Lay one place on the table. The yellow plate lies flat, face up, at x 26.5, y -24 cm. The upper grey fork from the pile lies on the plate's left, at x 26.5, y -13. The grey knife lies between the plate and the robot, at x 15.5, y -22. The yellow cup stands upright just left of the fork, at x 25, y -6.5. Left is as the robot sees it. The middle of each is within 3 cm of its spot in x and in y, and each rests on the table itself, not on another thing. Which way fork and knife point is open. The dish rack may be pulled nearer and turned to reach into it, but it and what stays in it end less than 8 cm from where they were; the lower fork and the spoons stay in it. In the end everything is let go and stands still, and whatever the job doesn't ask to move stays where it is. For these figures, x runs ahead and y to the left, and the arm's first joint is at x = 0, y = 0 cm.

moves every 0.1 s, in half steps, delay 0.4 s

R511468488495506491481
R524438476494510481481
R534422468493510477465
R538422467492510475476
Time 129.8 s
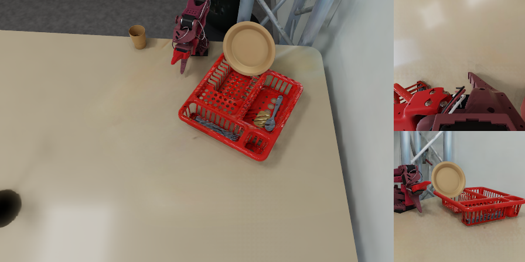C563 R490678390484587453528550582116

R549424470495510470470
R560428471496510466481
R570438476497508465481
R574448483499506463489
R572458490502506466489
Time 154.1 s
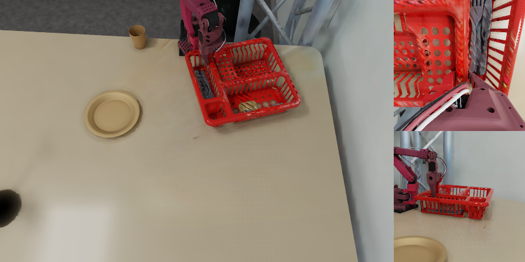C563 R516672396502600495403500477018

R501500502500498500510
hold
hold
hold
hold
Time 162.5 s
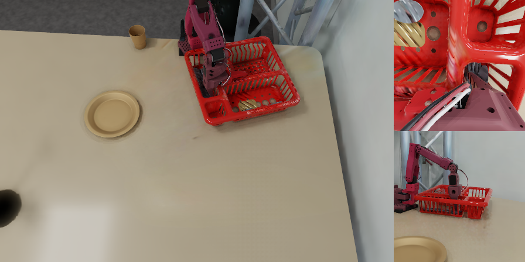C563 R519682374502600492405499468112

R497498511
R496498514
R497498511
R497498505
hold
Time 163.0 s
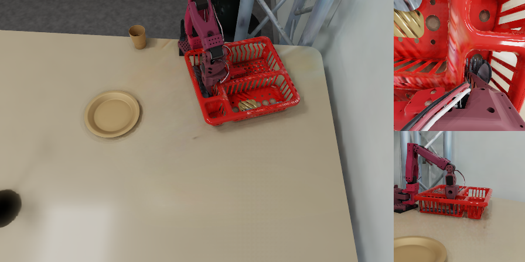C563 R518683376501600492405499468112

hold
hold
R500482500500486500500
R501466496499474503500
R501470489496468501500
R503480482494464500500
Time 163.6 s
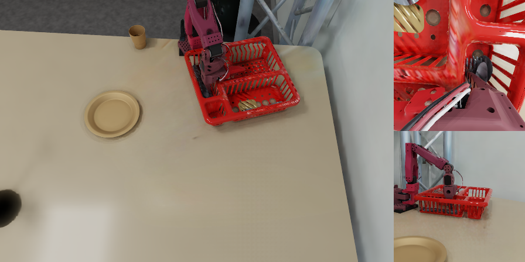C563 R518683378502600492405499467112

R502486485494462500500
R502490485494462500500
R502492485494462500500
R501490483494464500500
R501490483494464500500
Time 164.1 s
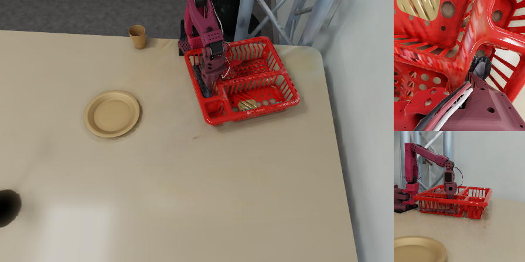C563 R517680379500600495417498444112

R500490485494462502500
R500492485494462502500
R499490484494464502500
R499490484494464502500
R497492484494464502500
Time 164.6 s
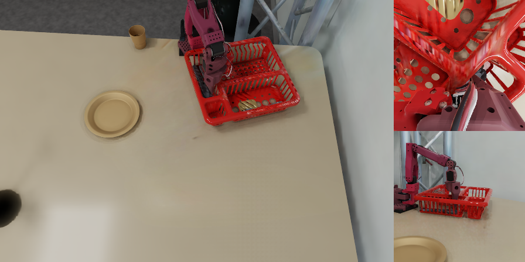C563 R518679377501600493443495418112

R498492486494464502500
R498490486494464502500
R498490488496480499500
R499492490
R500492492
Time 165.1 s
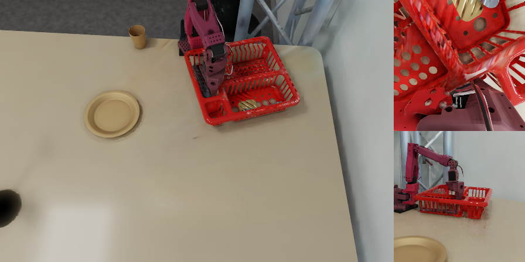C563 R517679375501600492476493403112

R500492492
R500492492
R500492492
R501496496
hold
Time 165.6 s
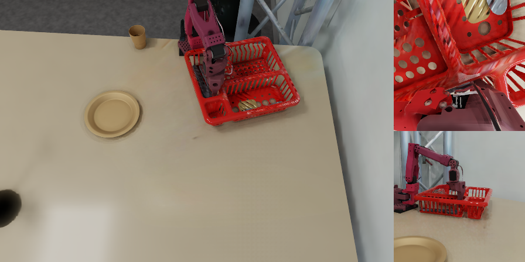C563 R517678374501600492489492401112

hold
R499512498
R499522498498498501500
R499520498
R498518507503498501500
R498518507
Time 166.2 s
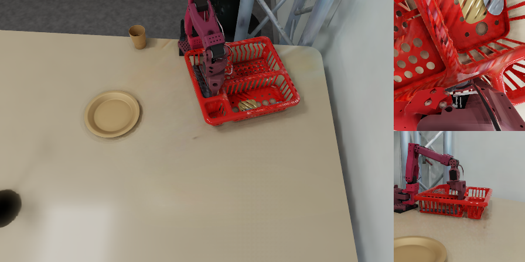C563 R517678373502600491488491401112

R499514504
R499508509504500501500
R498504513505498503500
R497502511
R498502513504500501500
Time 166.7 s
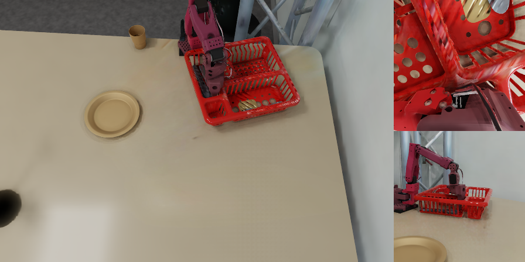C563 R517681373502600490489491401112

R497504518507500502500
R496504514507500502500
R499504511
R500504508
R500502506
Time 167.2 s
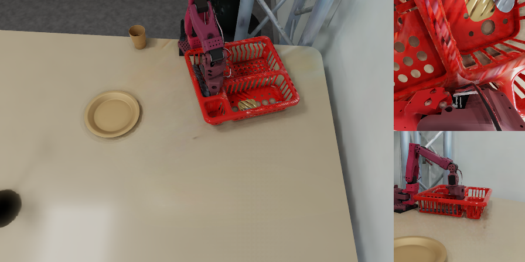C563 R516682375501600492490492401112

R500502506
R500502506
R500502506
R499502504
hold
hold
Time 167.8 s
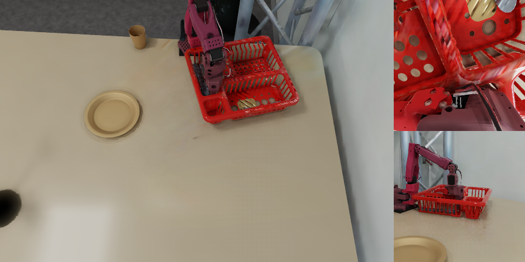C563 R516682375501600494490494401112

R499500504
R499500509502502499500
R499502509503504501500
R497502511504504501500
R497504511
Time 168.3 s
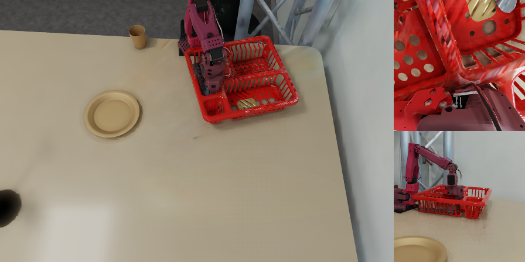C563 R516682376501600494490494401112

R497504509
R497506509
R497506509505502503500
R497506509
R497506509505502503500
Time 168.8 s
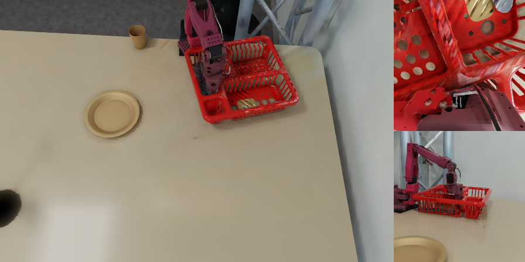C563 R516681376501600492489492401112

R498504507
R498504507
R497504505
R497504505
R499502504
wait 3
